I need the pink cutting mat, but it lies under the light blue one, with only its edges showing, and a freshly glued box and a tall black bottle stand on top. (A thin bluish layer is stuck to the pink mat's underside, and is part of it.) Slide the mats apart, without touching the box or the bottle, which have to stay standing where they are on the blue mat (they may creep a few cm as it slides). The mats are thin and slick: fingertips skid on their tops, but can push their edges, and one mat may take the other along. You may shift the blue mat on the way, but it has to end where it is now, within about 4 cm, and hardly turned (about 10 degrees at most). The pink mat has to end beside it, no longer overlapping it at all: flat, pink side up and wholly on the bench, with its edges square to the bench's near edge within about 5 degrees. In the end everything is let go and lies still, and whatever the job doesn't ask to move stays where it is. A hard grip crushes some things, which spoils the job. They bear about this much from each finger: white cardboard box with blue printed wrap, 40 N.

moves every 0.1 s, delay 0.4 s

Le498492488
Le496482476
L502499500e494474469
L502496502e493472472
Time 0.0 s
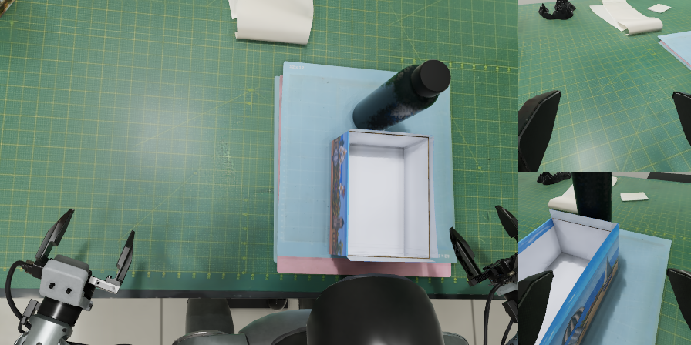C579 R609672254462527588592504539082e599673181 L471674252534527590594499465082e487682187

L502495503503501500500e492469475
L501495503503501500500e491467478
L501497502e490463480
L499498501e489459482
L498499500e488455485
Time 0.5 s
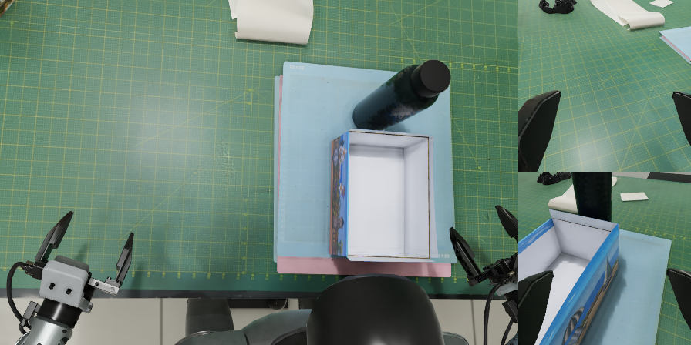C579 R609672254462527588592504539082e599673181 L471675252534529590594499465082e485674178

L497499500e489462490
L497500499500497498500
L497500499500497498500
L498502498
L499502498
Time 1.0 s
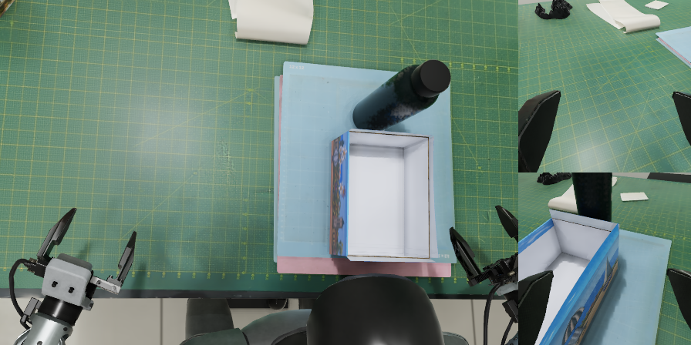C579 R609672254462527588592504539082e599673181 L472674252536527589593501463082e481662172

L499502499
hold
hold
hold
hold
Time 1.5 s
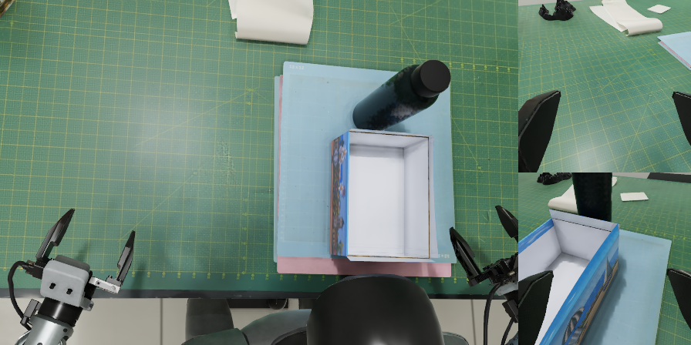C579 R609672254462527588592504539082e599673181 L471674252534526590594500465082e480657170

Re504489491
Re509477483
Re512467480
R499498502e513465483
R500498501e511470488
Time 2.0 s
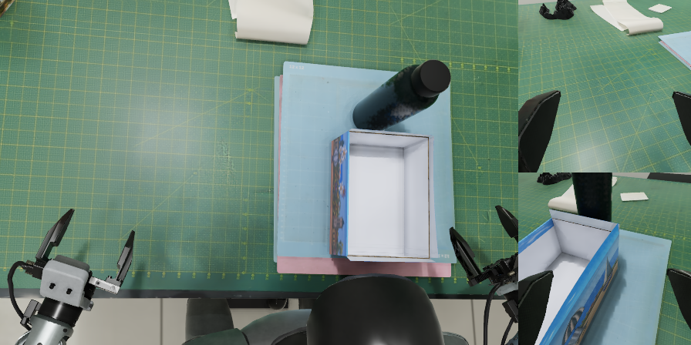C579 R609672254462527588592504538082e599672180 L471674252534526590594499465082e479656170

hold
R502500500
R503501499
R502502499
hold
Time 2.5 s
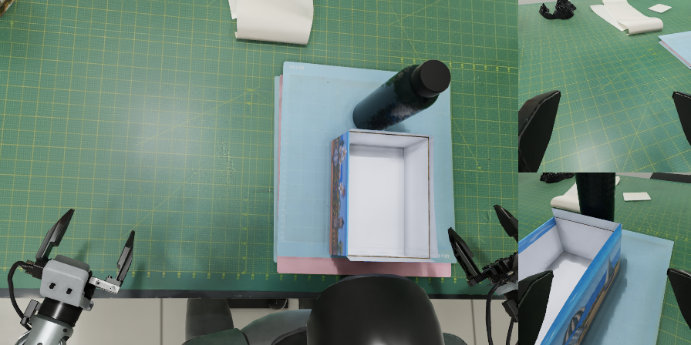C579 R609672254461527588592503540082e603662174 L471674252534527590594499465082e479656170

hold
hold
hold
hold
hold
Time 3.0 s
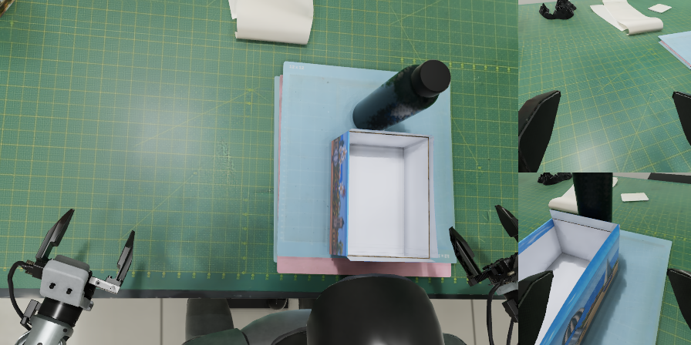C579 R609672254462527588592504539082e603660173 L471674252534527590594499465082e479656170

R500500500499500500460 L504501504499501500460
R500500500498501500460 L508503508498501500460
R500500500497501500460 L513504511497501500460
R500499500497501500472 L514504511497500499470
R500498500497501500484 L514504512497500499482
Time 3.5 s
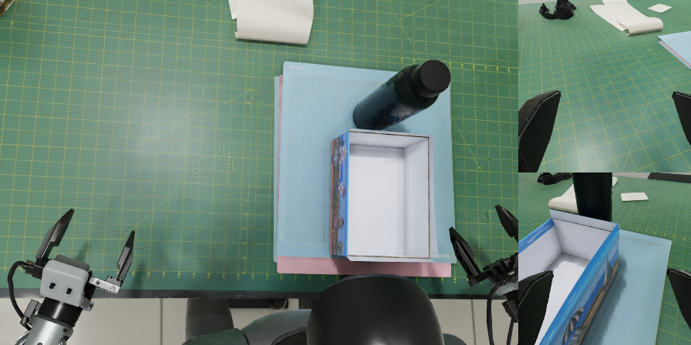C579 R609672254462527588592504539075e604659173 L471674252534527590594499465075e479656170

R500498500496502501495 L514504512497501498494
R500498501496502500500 L514503512497501499500
R501499501497502500500 L514504512
L511503509498501499500
R501499500498501500500 L512503509
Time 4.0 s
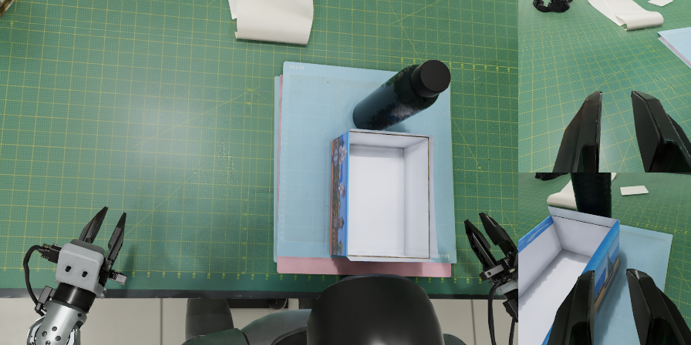C579 R609673254463531588593506537021e604658173 L475676256534531589594498465020e477655172

R501499500497501500500 L512503509497500499500
R500499500497501500500 L514504511
R501499501497502501500 L515504511497501499500
R501499501497502500500 L515504511497501498500
R501499501496502500500 L515505511497501498500
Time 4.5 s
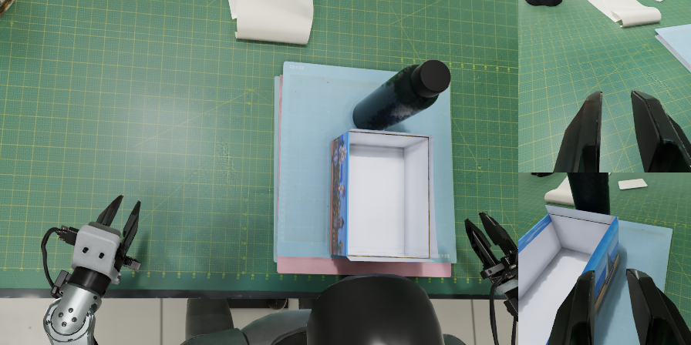C579 R609673255464534587593509535021e605656173 L480678261535534587593496464020e474656175

R501499500496502500500 L514505511497500498500
R501499500497501501500 L514505511497501499500e489498513
L512503508e491497511
R505500504498501500500 L512503508498501499500
R511501507497502500500 L512502509
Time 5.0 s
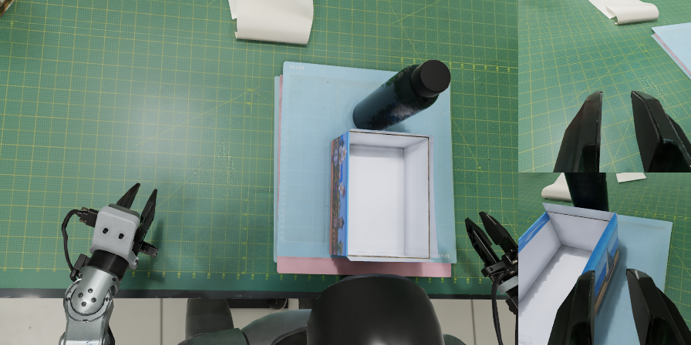C579 R609672255466539586594511533021e607654173 L486679265535538586593493464020e470656180

R514501510496503500500 L515504510498501499500
R516502510497503501500 L515505510497500499500
R516502511497503501500 L515505510496501499500
R516502510497503501500 L515505510497501499500
R515503510496503501500 L514506510497501499500
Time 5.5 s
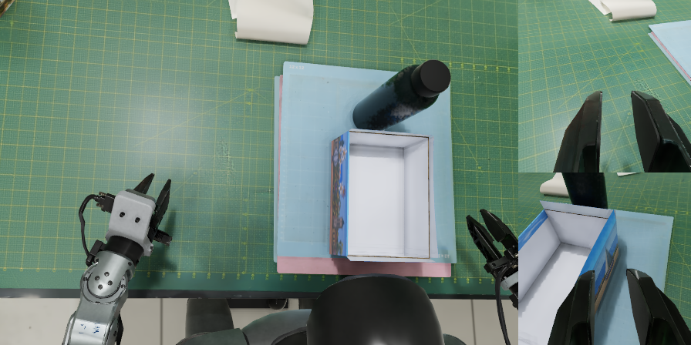C579 R610673256465542584594513532021e609652175 L491681269536541584593492464020e466656185

R515503510497503501500 L514507510497500499500
R512502508498502501500 L510506507497500499500
R511504508497502501500 L510506506497500499500e494497515
R510506509497502500500 L511505507497500499500e494497517
R510507511496502501500 L514504510
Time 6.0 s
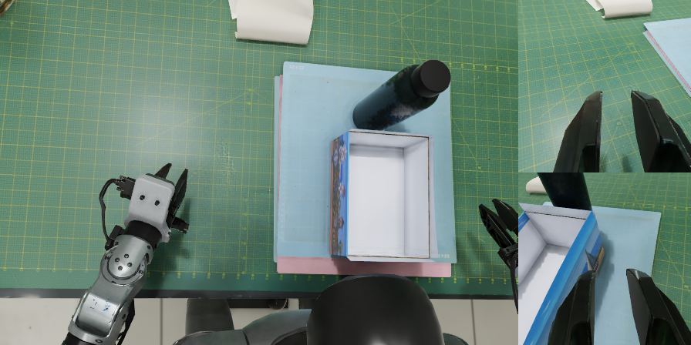C579 R616673260467546583595516529021e614651180 L497683273537544582593489464020e463657193

R511507512497502501500 L514504511498500499500
R512508512496502500500 L513506510497501499500
R512508512497502500500 L513507509496501499500
R512508511496502500500 L513509508496500499500
R512508511496502500500 L514508508496500500500
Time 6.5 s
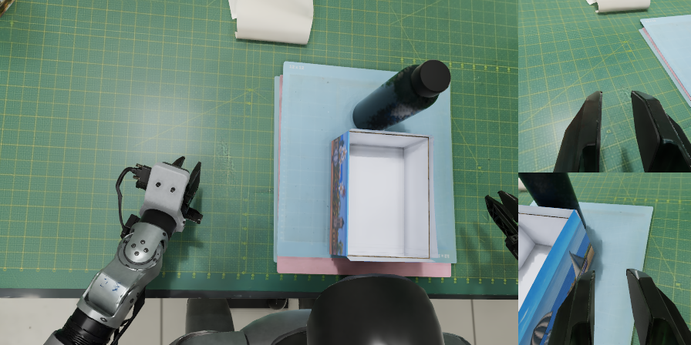C579 R620675264469549581595518526021e617650185 L502686276538547580592487464020e461657200

R509506509497502500500 L511507506497501500500
R507508509498502500500 L511507505497501500500
R506509510497502500500 L511507507497501500500
R506510512497502499500 L514506509
R506511512497502499500 L514507508497501500500
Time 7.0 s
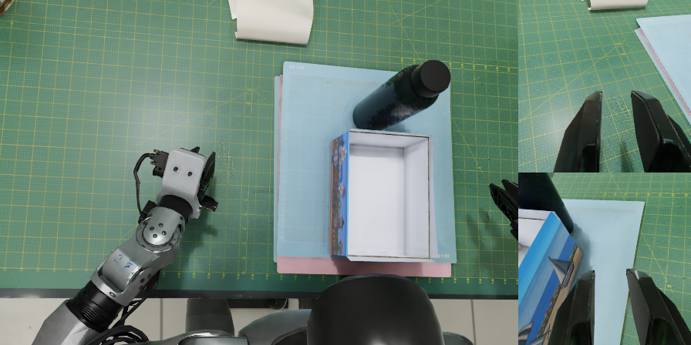C579 R624679269469553579595521523021e620649191 L507688281538550578592485465020e461660209

R506512511496502500500 L514507508497501500500
R507511512496502500500 L514507508497501500500
R507511512496502499500 L515507509497501500500
R507513511496502499500 L515506509497501500500
R505510508497501499500 L511503507
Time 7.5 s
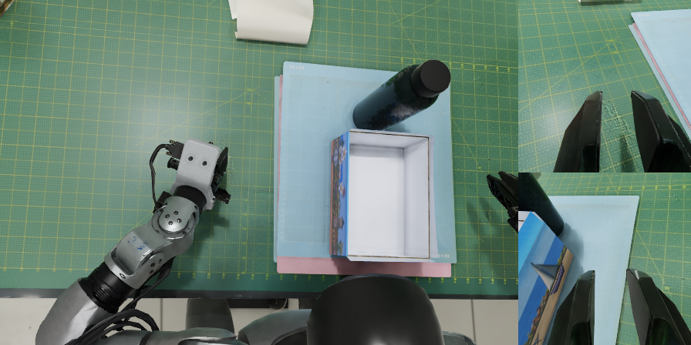C579 R626683273470556578595523520021e621650197 L513691283539553575592482465020e464664215

R504510508497501499500 L511504506499501500500
R502509510497501499500 L513503507499501500500
R502510512497501499500 L515503509499501500500
R503512511496502499500 L514504510499501500500
R503513510496502499500 L515504509499501500500
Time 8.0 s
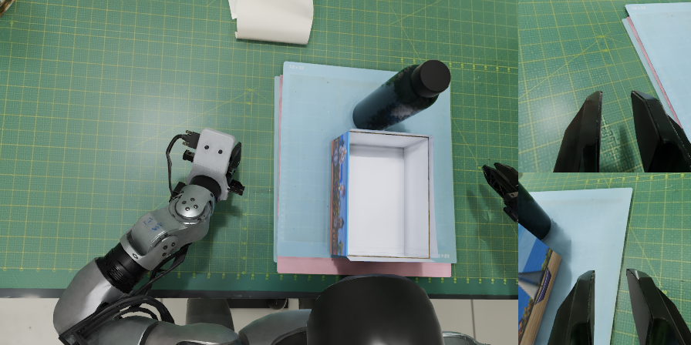C579 R628688277471559575595525517021e622651203 L518695286540557572592480466020e467669222

R502513510496502499500 L515504510499501500500
R502514510496502499500 L515503510
R502513510496502499500 L515503510499501501500
R503510507497501499500 L511500509
R502509507 L511500507500501501500
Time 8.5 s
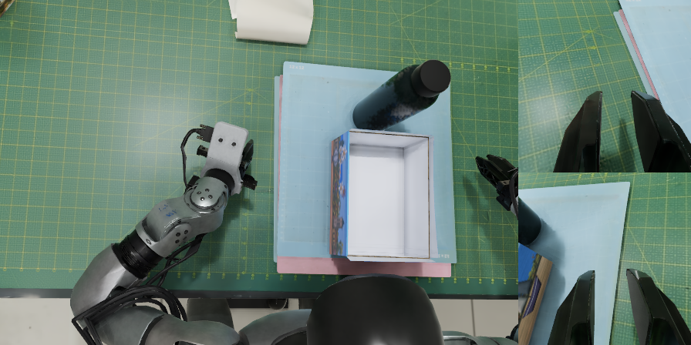C579 R628693282472562573595527514021e622653209 L524698288541560569591476467020e472673226

R500508507498501499500 L511500506
R499507509 L513499507501502499500
R500506508498501499500 L511499508
R500506508 L511498508502502500500
R500505507498501499500 L511497507
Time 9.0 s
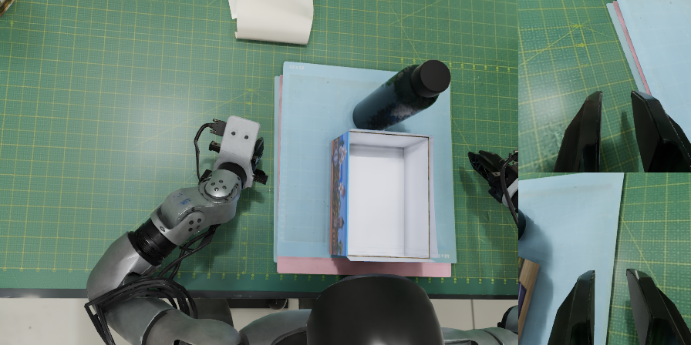C579 R628698285472566570595528511021e621655214 L529702290541563566591475468020e476675230

R500504506 L510496507502501500500
R500503506499500499500 L510496507
R500502507 L509495508
R500502507499500499500 L508494507502501501500
R499501507 L507494508
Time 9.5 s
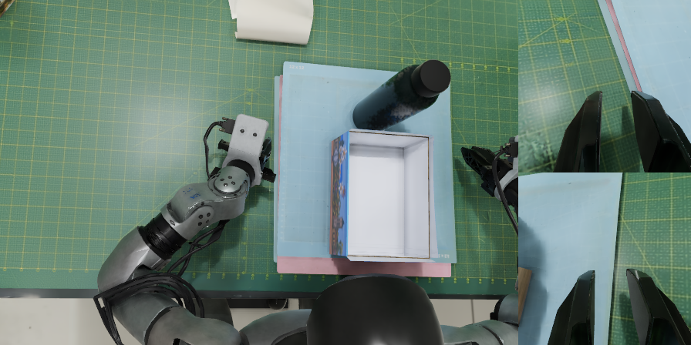C579 R627702287473567569595529509021e619657218 L532705290542565564591473468020e479677232

R499501506 L509494507
R499501506499500499500 L509495506502502500500
R500500507 L509494506502502499500
R500500507 L508494506503502500500
R499501506 L510494506503502499500
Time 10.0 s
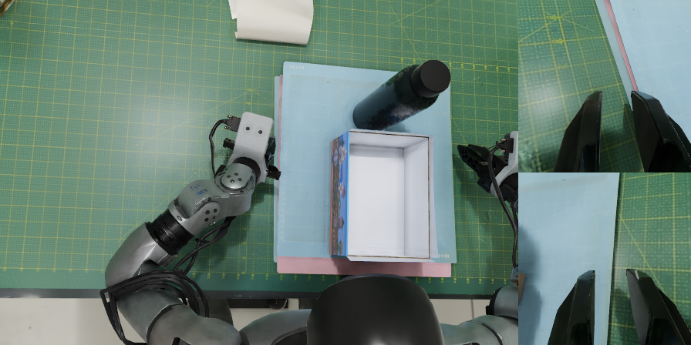C579 R627705288473569567595529507021e619658220 L534706291541566563591474469020e481677234

R499500507500500499500 L510493507503502500500
R499500507 L509493508503502500500
R499500507 L509493507503502500500
R500499505 L507493506503501500500
R500496506 L506491506504501500500
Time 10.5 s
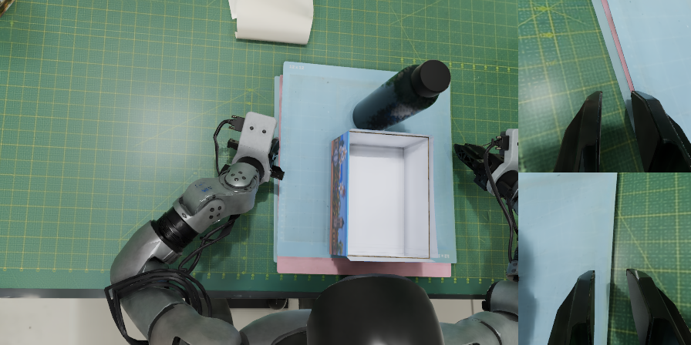C579 R626707289474570566595530506021e618659222 L536708291541567561591472469020e483678234

R500495505 L505490506504501500500
R499495505 L505490506504502500500
R499495505 L505490506504502500500
R499495505 L505490505504502500500
R499495504 L503493504503501500500
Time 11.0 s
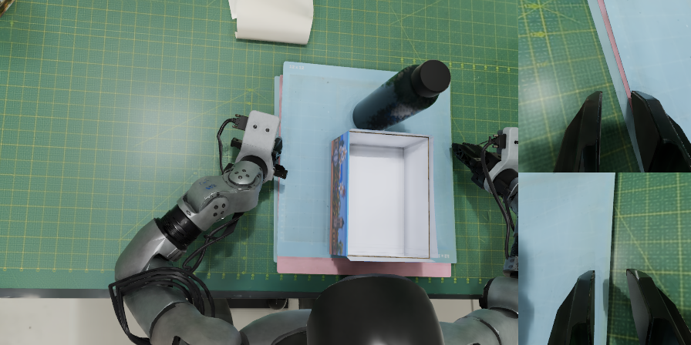C579 R626708290474571566595530505021e617659223 L537709292542568561591472469020e484678235

R500497502 L503495502
R500498501 L502496501
L502498500
hold
hold
